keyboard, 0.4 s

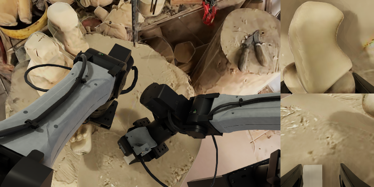R 54 589 100, -61 69 -39, -56 -3 83, 44. L -59 567 187, -23 97 1, 94 22 -24, 63. Camera 615, 13 90 42, 99 -14 0

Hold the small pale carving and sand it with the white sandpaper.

R> d5 f2 l1 x1 L> x40
